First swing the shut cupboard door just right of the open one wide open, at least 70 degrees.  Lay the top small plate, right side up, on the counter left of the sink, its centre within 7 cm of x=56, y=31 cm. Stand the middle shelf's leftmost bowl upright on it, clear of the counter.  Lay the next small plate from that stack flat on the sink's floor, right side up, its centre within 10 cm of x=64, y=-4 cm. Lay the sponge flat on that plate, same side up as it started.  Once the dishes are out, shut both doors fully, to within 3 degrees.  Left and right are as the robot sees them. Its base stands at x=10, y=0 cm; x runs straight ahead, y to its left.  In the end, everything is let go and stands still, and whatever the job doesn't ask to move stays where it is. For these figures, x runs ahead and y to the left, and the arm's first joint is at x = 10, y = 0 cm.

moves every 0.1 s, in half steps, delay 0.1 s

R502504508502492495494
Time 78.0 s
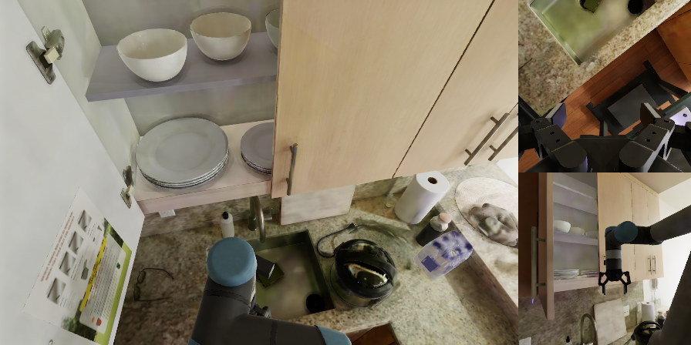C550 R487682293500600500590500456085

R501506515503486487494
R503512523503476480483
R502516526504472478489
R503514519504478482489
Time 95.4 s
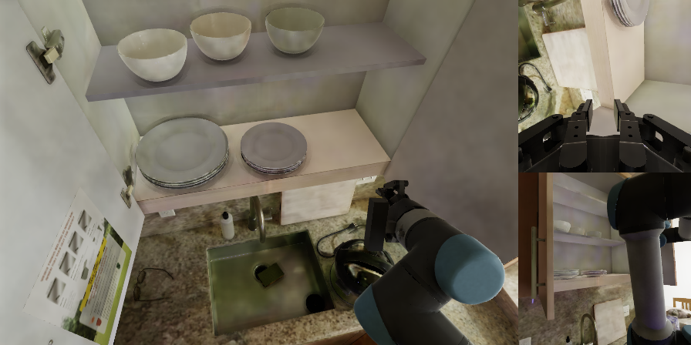C550 R563636346502560580501420560026

R317566642501468502500
R318562618500472500500
R336554589500476500500
R368542563503482501500
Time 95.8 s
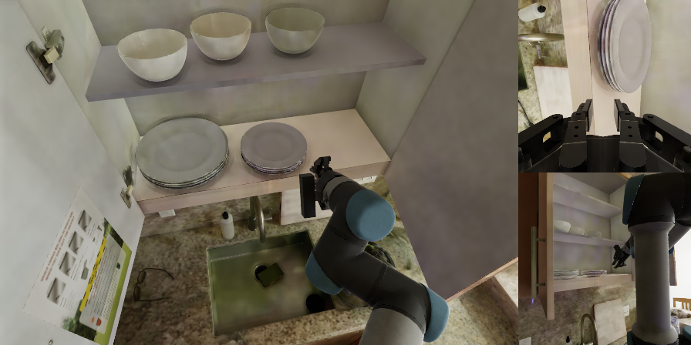C550 R531647371486559579490420559026

R415526537501488502500
R464514517
R491506505
hold
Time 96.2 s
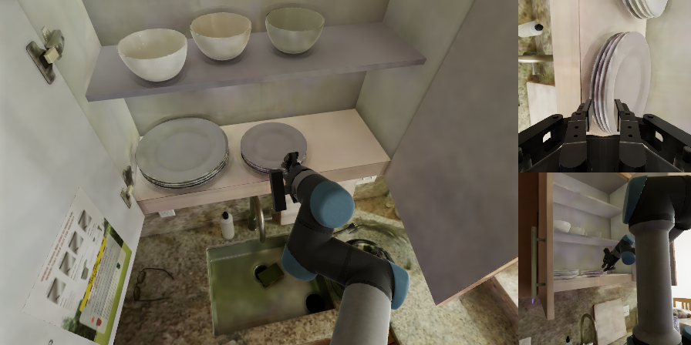C550 R516651377481559579486419557026

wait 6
R500506504
R498510510
R497514515
R495514516
R496512518
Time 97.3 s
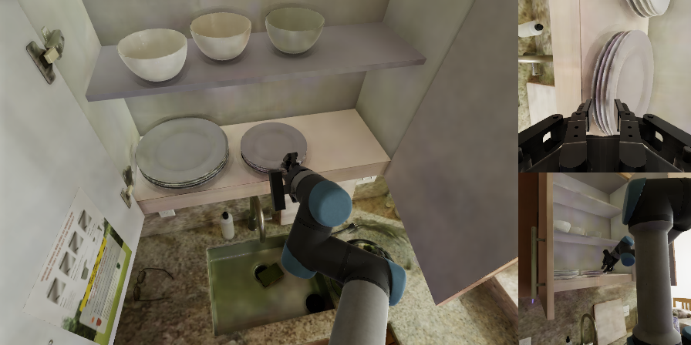C550 R516653379481559578486419557026

R496512518
R496512513
R497516508
R499510503
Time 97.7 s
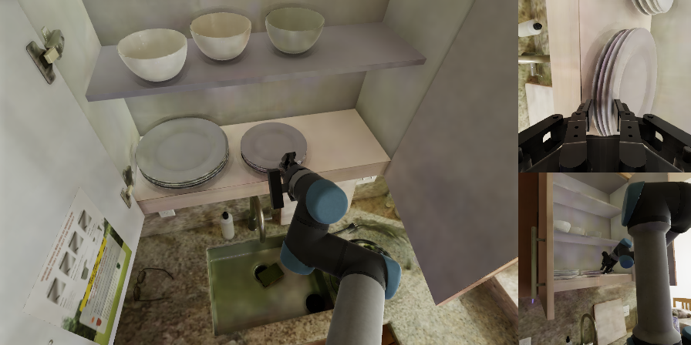C550 R516656382481559578486419557026

R498508501
R501504493
R502504486
R503502480
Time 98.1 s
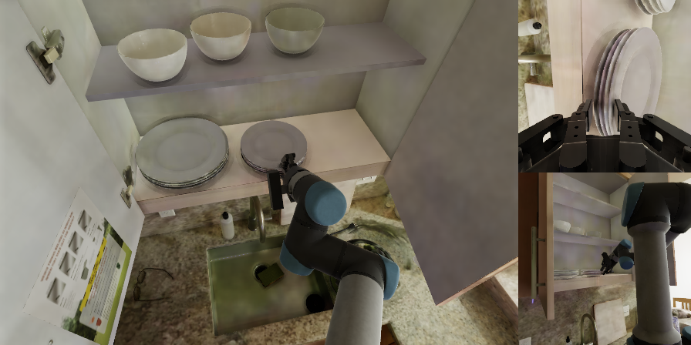C550 R516657382481559579486419557026

R503502480
R503498485508500503500
R504494491515500503500
R503484496528500506500
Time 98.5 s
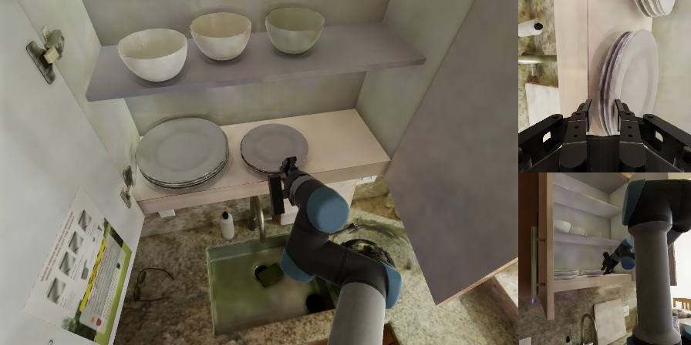C550 R516657379480556580487417555026

R502476499533502508500
R499482507531502509500
R498490514524500508500
R498498519513500504500
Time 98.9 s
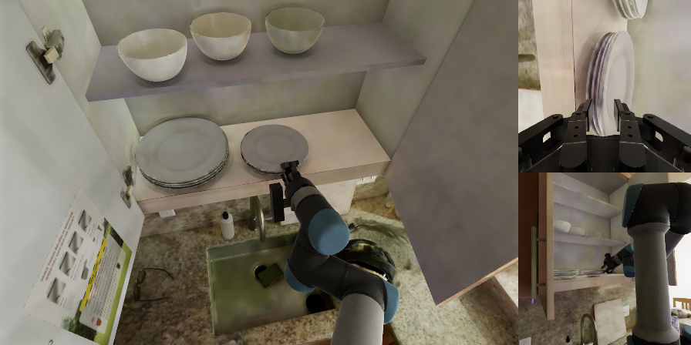C550 R516653379479539590491408538026

R497500515505500502500
R498500510
R500498504
R501498497500500500474
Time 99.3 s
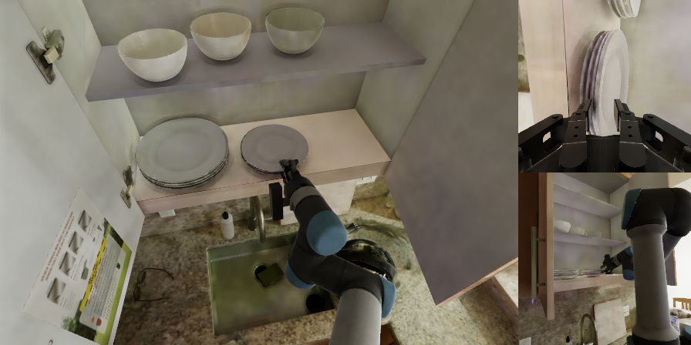C550 R515653382478535591492406534026

R503498492498500501474
R503498492497500499476
R504496494497500499490
R503494489
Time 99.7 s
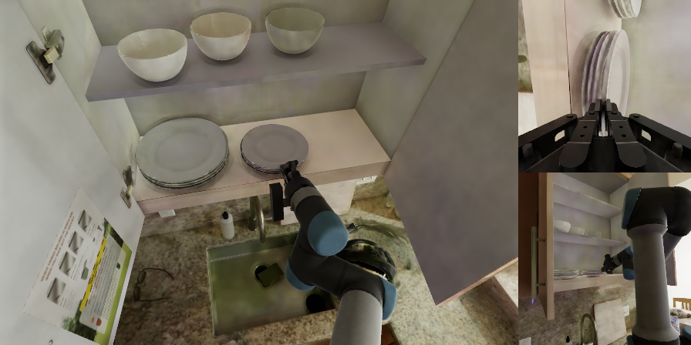C550 R516653381478536590492407536004

R506492481
R507492474
R507496474
R503500485502500499517
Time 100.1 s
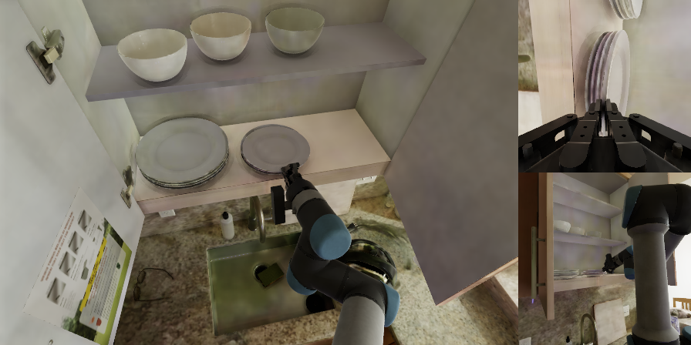C550 R516653378478537590492407536004

R502506495504500500517
R500506500504500500517
R500506500503500501506
R498502510
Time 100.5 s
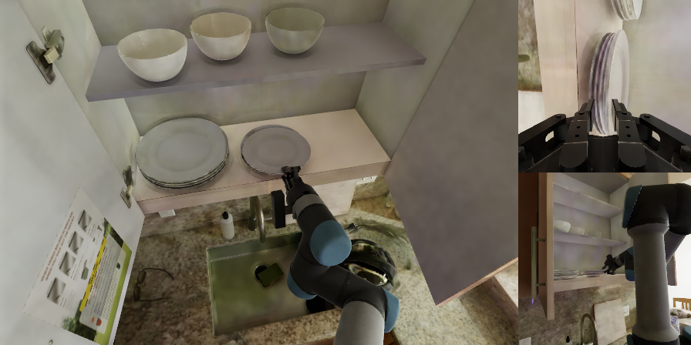C550 R516654377478535591492406534021

R497502520
R494500523
R495498521
R497496511500500500479
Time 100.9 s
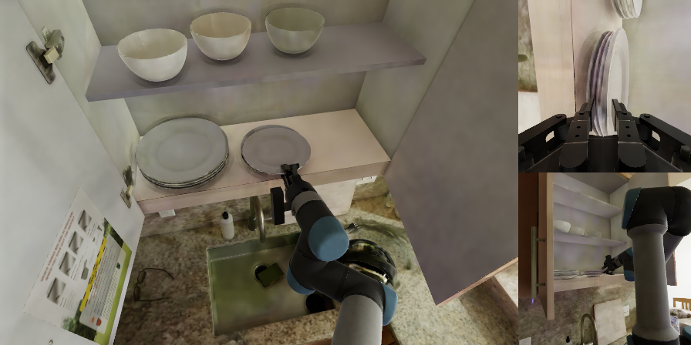C550 R516654380478535591492406534021

R501496502500500500479
R501496497500500500481
R501496497500500500495
R501480497503500501500
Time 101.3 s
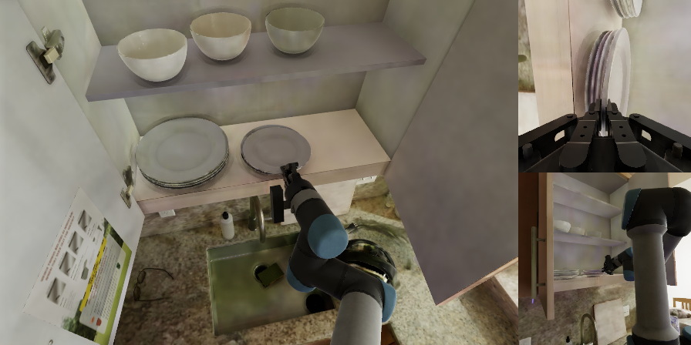C550 R516654381478535591492406534004

R502464495507500501500
R506436472509500500500
R512420449507500501496
R509438457
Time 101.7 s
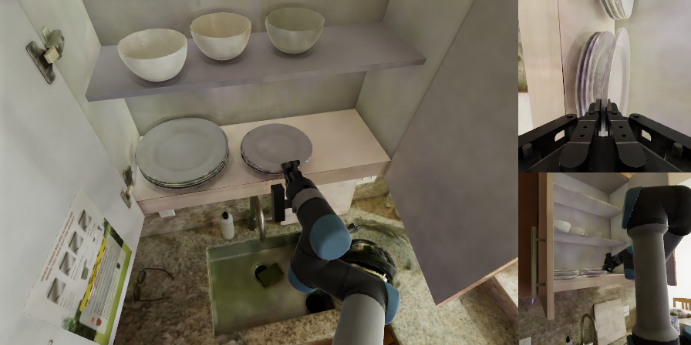C550 R517646377478532592493405531004

R505470479
R500494500
R502494499
R499494498
R499494498
R499496498
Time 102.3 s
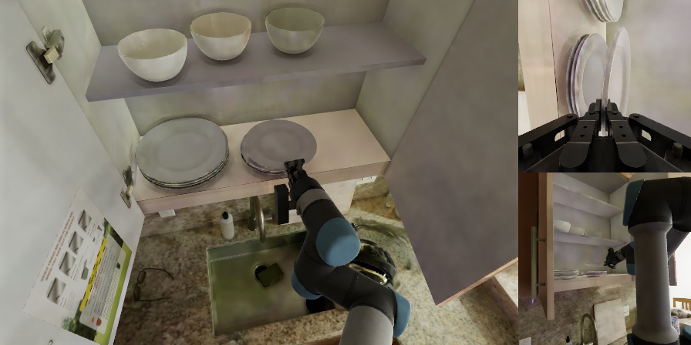C550 R517643374478531592493405531004

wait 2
R501496497
R505492488498500496496
R509486473496500493496
R512482458493498490496
R514478443490498489496
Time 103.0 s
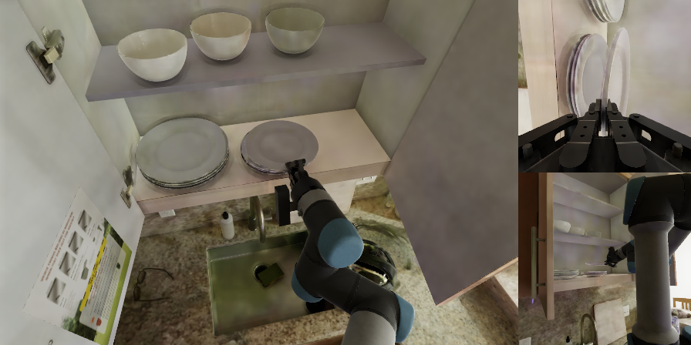C550 R518641371478533592491406532004

R512478431487498489496
R508478419486498487496
R502482411486496487496
R493484404486494487496
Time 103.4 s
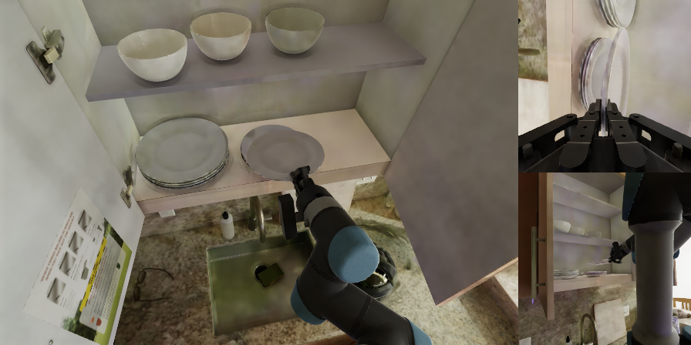C550 R520637358480542589483409539004

R485490402486494487496
R478496401487494489496
R473502404488494490496
R468506408489494492496
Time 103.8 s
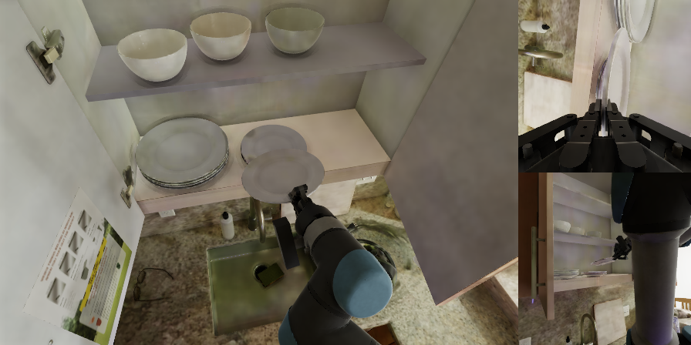C550 R517635341480551584474415545004

R466510416489494492496
R467512427493494495496
R470514441494494496496
R478512457496496497496
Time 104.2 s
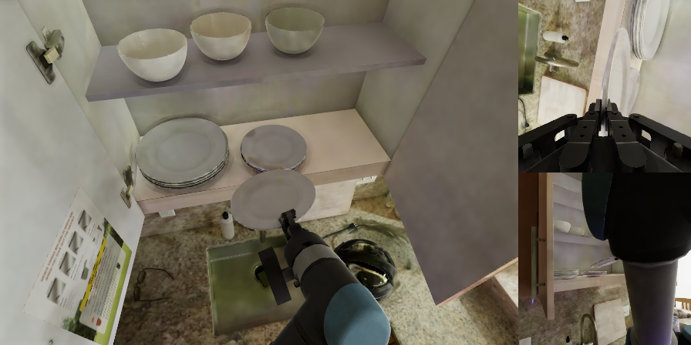C550 R510636324479556580468419549004

R484508474
R495506489
R499504498
R503504501
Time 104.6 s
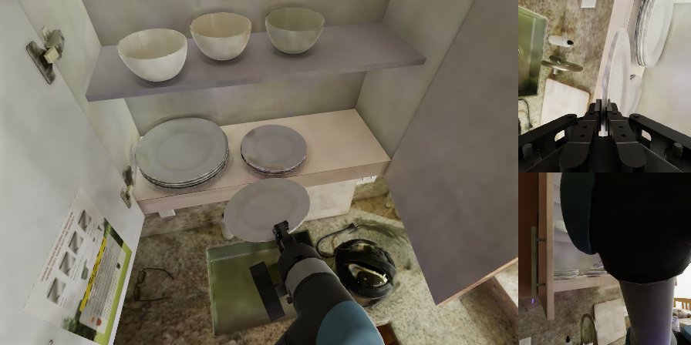C550 R508637321479557579467420550004

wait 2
R499510503498496501496
R495536507494490501496
R484572513489480501496
R472610516486468503496
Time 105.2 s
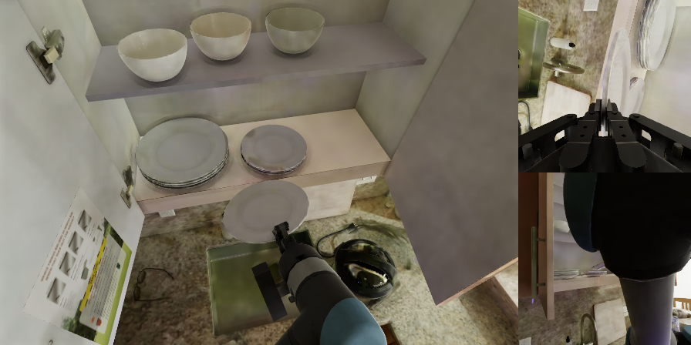C550 R508641322476559577465421550004

R458640515484458504496
R442662510483450506496
R422676497484446508496
R408682482486442512496
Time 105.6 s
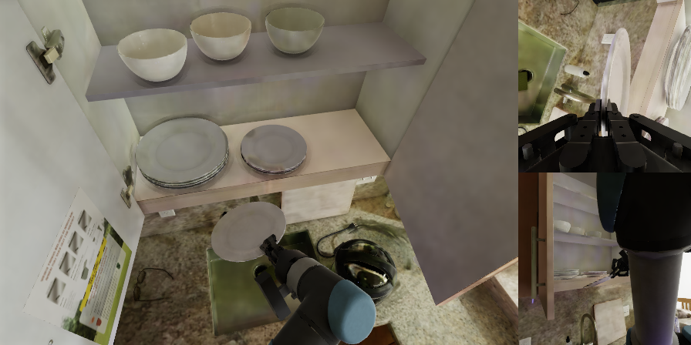C550 R500666324456565562454424547004

R396680464487440514496
R389670447490442516496
R386654431491444518496
R390634422494450519496
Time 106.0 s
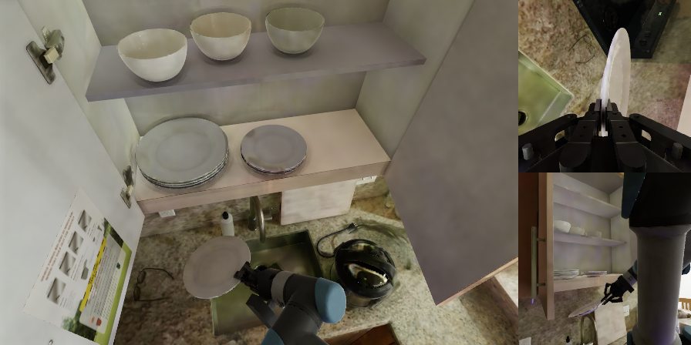C550 R481698317432564536446423534004

R401610421494456519496
R415586427498464517496
R435562439497472513496
R459536460497482508496
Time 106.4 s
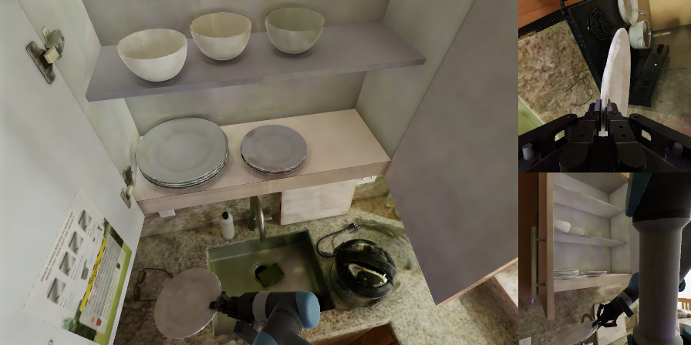C550 R464717304419556515447418522004

R481516481497492504496
R495504494
hold
hold
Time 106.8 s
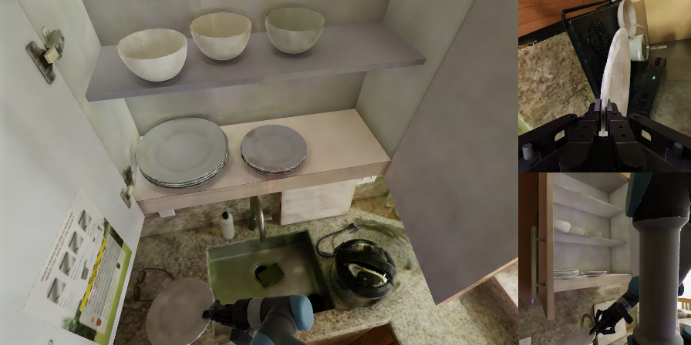C550 R461721300417554509448417520004

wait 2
R499502503
R498508510501498502496
R497516524503496501496
R495528539503492501496
R492542549504488500496
R486558557503486501496
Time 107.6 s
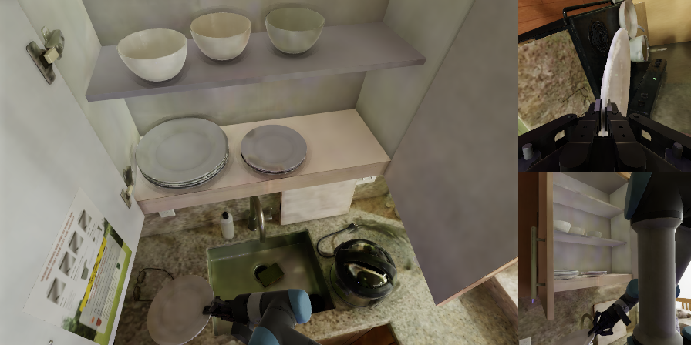C550 R460724305416554507448416517004

R480572562505484502496
R472590564504484503496
R461608560505482502496
R451626552505482502496
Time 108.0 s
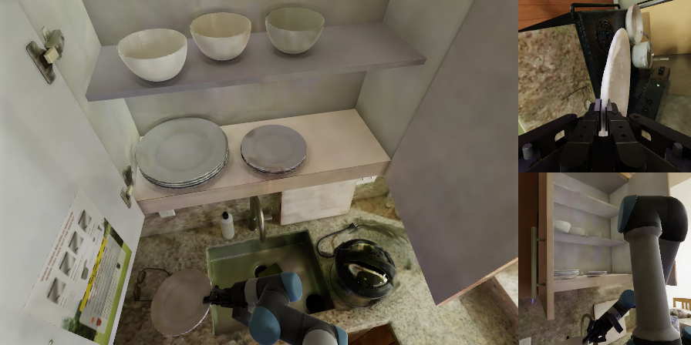C550 R456738316415553501447416510004

R441640544505480502496
R434652529504480503496
R429660514504480503496
R426662496505482504496
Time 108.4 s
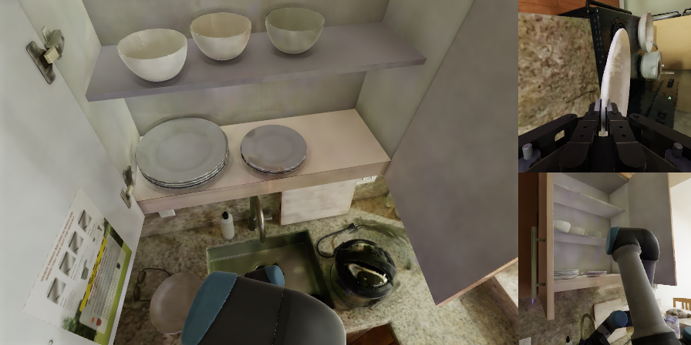C550 R446764323415552492448415501004

R426660479505482504496
R431652466504484503496
R435640457504486503496
R444622452504488503496
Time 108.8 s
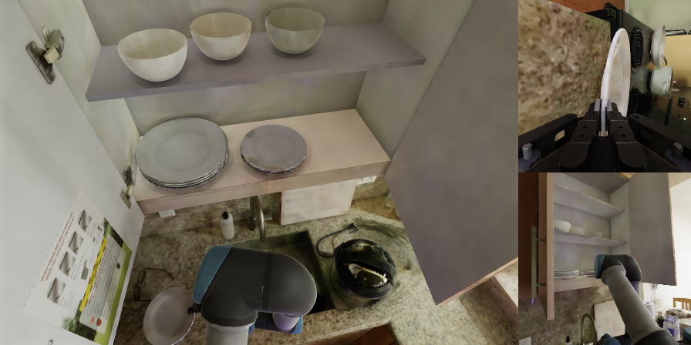C550 R433792319415551484450414493004

R454602454502490504496
R466576461501492502496
R480546474
R492520488
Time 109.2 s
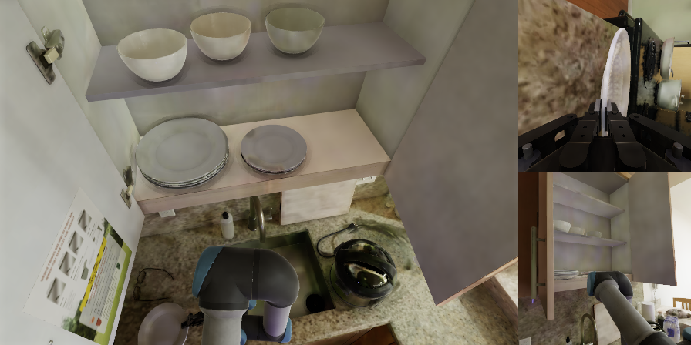C550 R425810312416550479451413489004

R496506497
hold
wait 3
R500508500
R500516500
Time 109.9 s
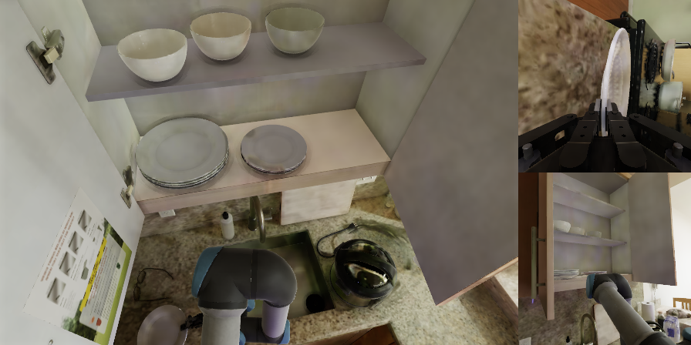C550 R425811311416550479452413488004

R500522500
R500522500
R500522500
R500522500
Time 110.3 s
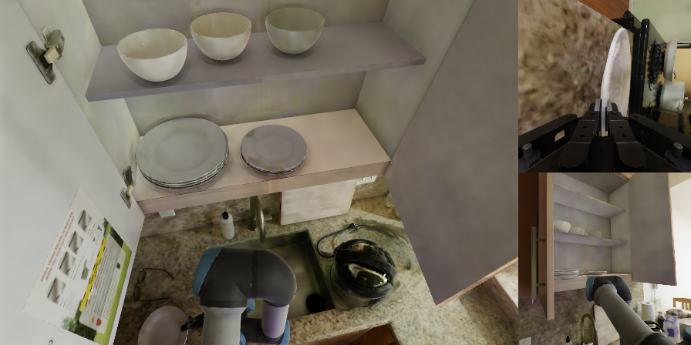C550 R425815311416550479452413488004

R500516500500498500523
R499508498500498500523
R497504499503500489523
R497504499505500479512
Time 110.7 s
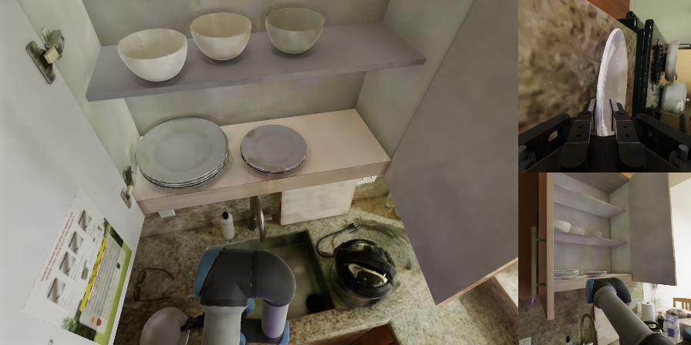C550 R425818311416550479451414488021

R497510499507500474500
R499512498507500474500
R500516500507500474500
R503516501506500472500
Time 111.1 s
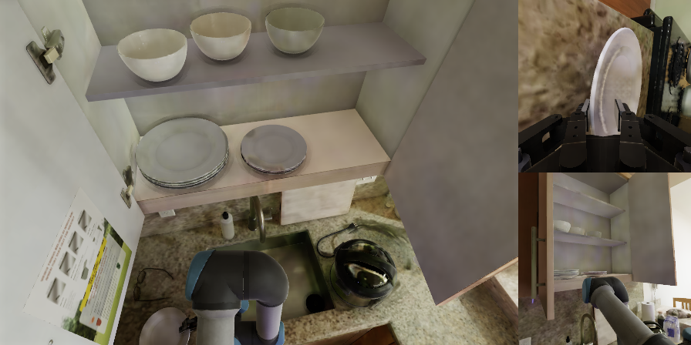C550 R424820311425563481439422485027

R513510504504500482500
R523502506503500492500
R530496509
R531496511
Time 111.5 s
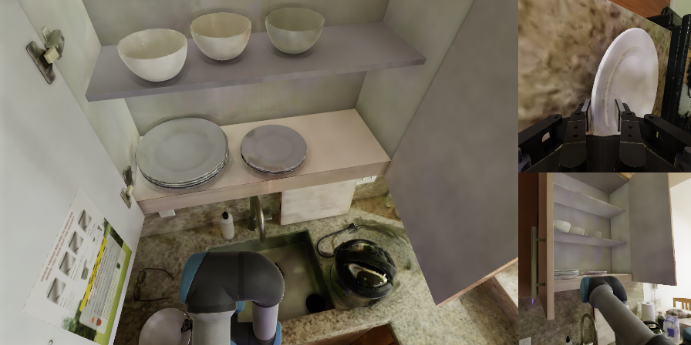C550 R426822311431570482432429483027

R530490509
R529484508
R530466509502500499511
R532452510502500499511
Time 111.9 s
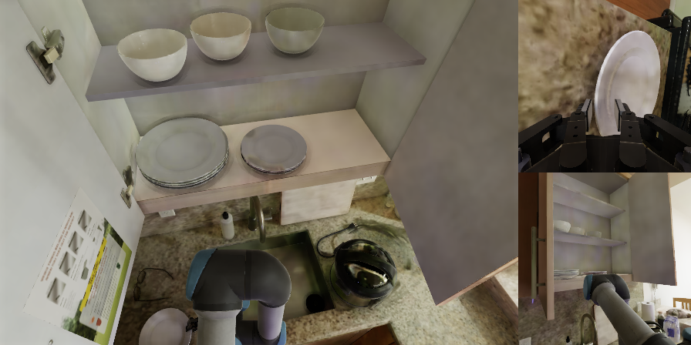C550 R431820312431570482432429483028

R535440511500500500510
R537440510
R524460508
R513482504
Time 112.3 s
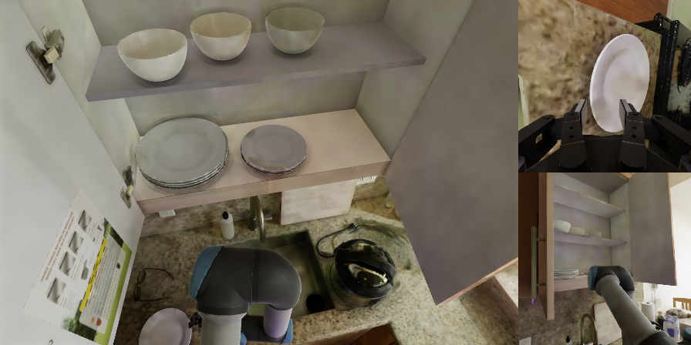C550 R437810314431570482432429483038

R504498500
R504498500
hold
R504498503
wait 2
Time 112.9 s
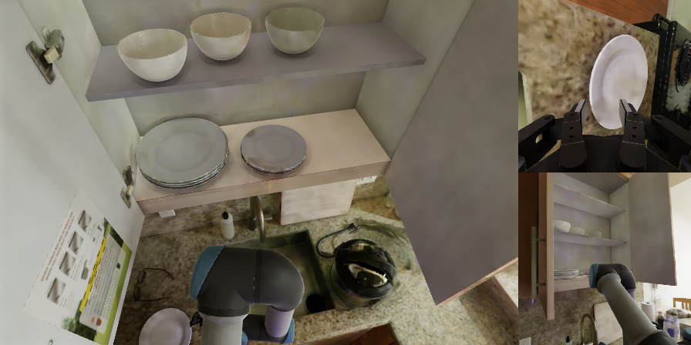C550 R438809314431570482432429483038

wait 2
R507472501496508500500
R513444503489516501500
R521402505482530505500
R525384505479536507500
R528368506478540509500
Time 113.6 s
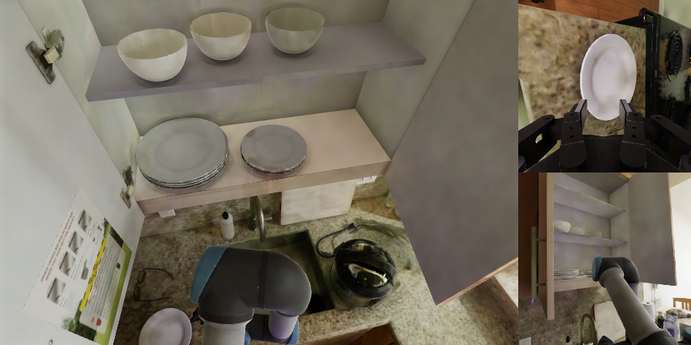C550 R440798314428568486432427497038

R526370507478538509500
R525368510478540509500
R523368510480540508500
R524368512480540510500
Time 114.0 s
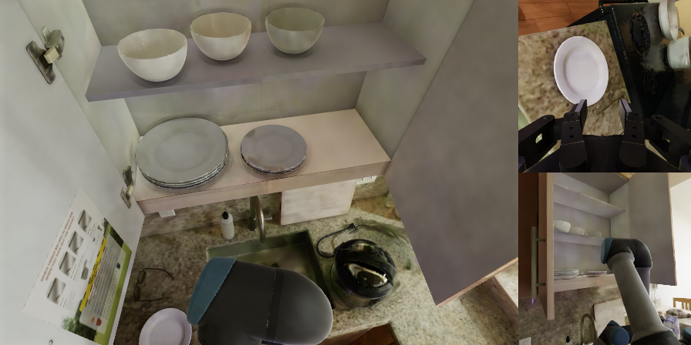C550 R445774316422563495438425523038

R523368513483540511500
R523368515483540511500
R522368516483542511500
R522368516483542511500
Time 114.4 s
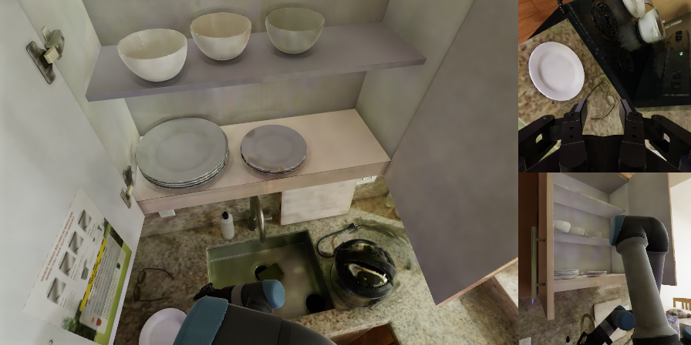C550 R450749318419558509452425546038

R520368517484542513500
R519368519486540512500
R519370519487540514500
R517370520487540514500
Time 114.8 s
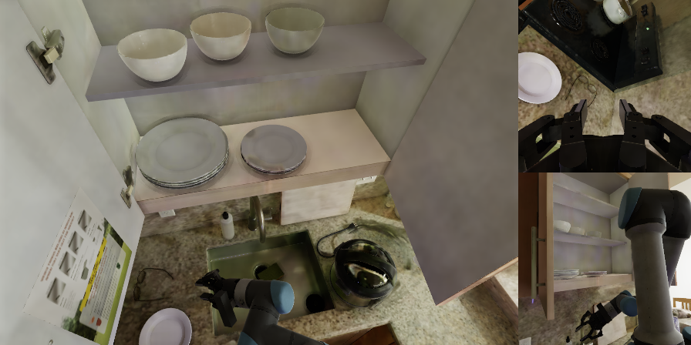C550 R453725321419553525472428563038

R517370520485542514500
R516368526485542514500
R516368528488542515500
R515368528489540514500
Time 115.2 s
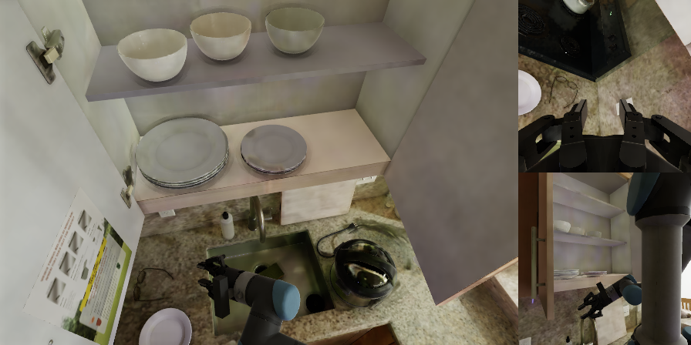C550 R457702325423550541496433574038

R515368528489540514500
R514368531490540516500
R513368534489542517500
R511368535489542519500
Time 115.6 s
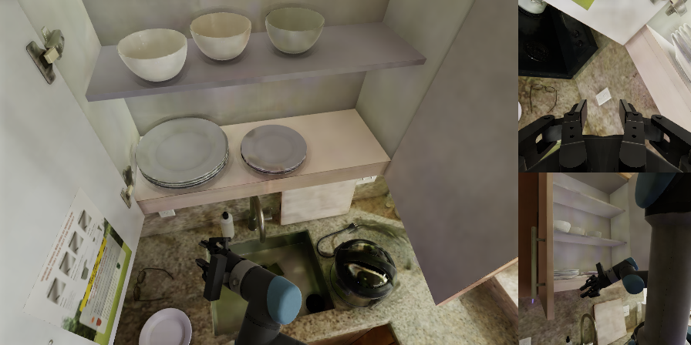C550 R459678331432546557522439576038

R509368536489540519500
R508370537491540518500
R506370537491540518500
R504372538491540518500
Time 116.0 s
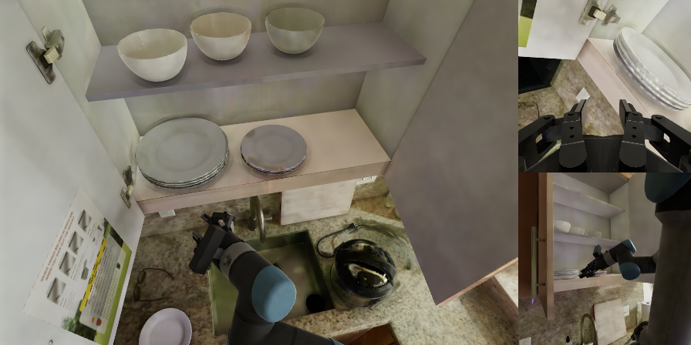C550 R462654337444543570548448570038

R503372541490538521500
R501374545491538522500
R501376546491538522500
R498380548491538522500
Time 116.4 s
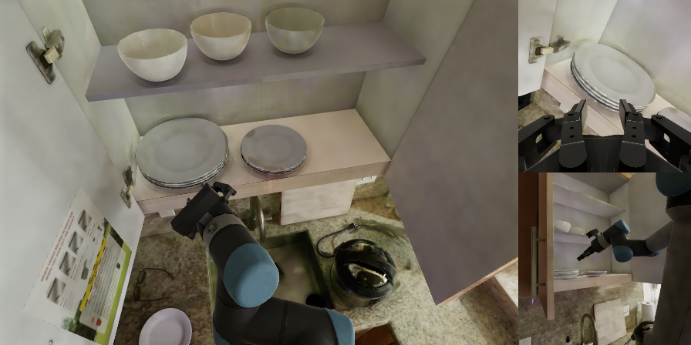C550 R463631345457541581570459558038

R499382550490538523500
R496384554490538525500
R494386555490538525500
R492388558490536525500
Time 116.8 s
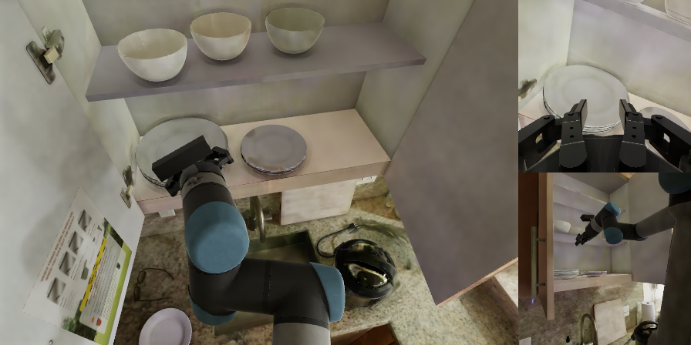C550 R463609354472541587588474540038

R490390559489536526500
R490392564490534528500
R488394565490534528500
R486398568488534529500
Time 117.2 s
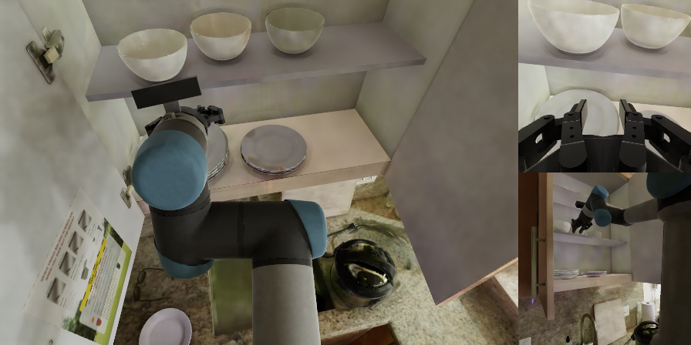C550 R462589365486543589598491520038

R482400570488534529500
R480404575489532531500
R479408578490530532500
R484444551493518522500
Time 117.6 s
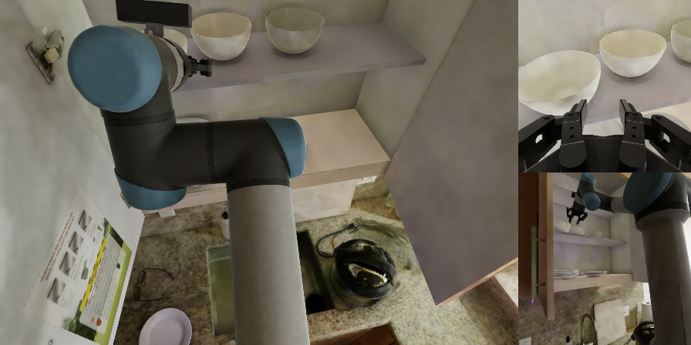C550 R460570377497547588599510498038

R490480523496508509500
R495506503
R495502503
R495504503
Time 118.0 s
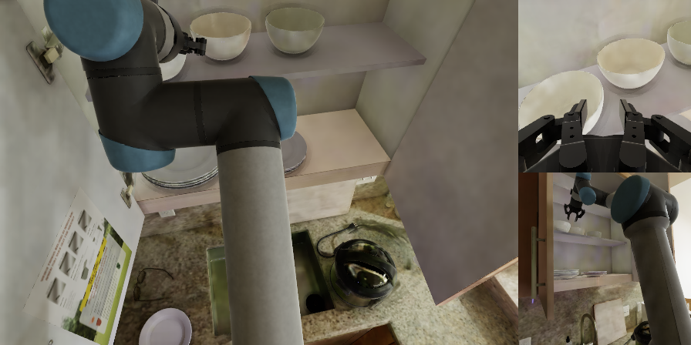C550 R459565381499550587598516492038

R495502503
R496502502
hold
hold
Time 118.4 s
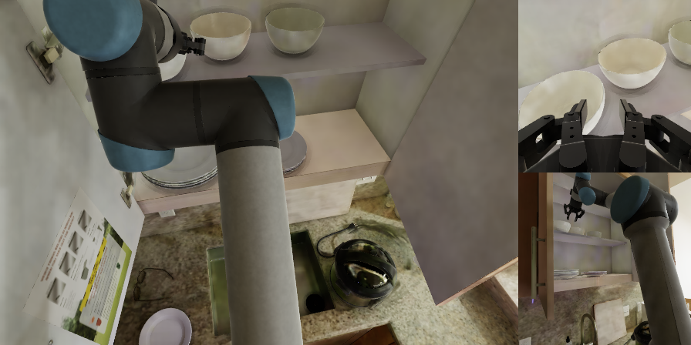C550 R459565382499550587598516492038

hold
R499508512
R498514521
R497518529
R499516528
